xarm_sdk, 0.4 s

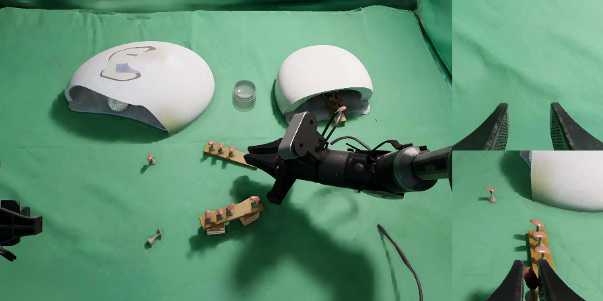R 351 -63 58, 38 84 -40, 90 -43 -4, 10. L 209 282 153, 50 0 -86, -2 -100 0, 30. Camera -1 -13 681, 50 0 -86, -1 -100 0
right.set_servo_cartesian([350.8, -63.0, 58.0, -174.4, -66.3, 59.6])
right.set_gripper_position(88)
left.set_servo_cartesian([208.6, 282.3, 153.3, -179.7, -30.2, -1.2])
left.set_gripper_position(257)

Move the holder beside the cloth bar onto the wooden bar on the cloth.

right.set_servo_cartesian([364.9, -51.6, 42.7, -180.1, -69.4, 68.7])
right.set_gripper_position(51)
left.set_servo_cartesian([208.5, 282.3, 153.2, -179.7, -30.2, -1.1])
left.set_gripper_position(254)
